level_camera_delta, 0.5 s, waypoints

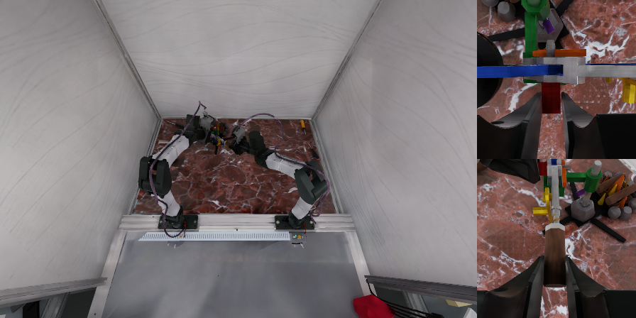R -27 780 555, -78 29 56, 56 -7 82, 20. L -170 813 619, 37 69 62, 85 3 -53, 16. Camera 964, 1 86 51, 100 -1 0

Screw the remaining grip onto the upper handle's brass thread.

R492499509500497503480 L500500500500500500484
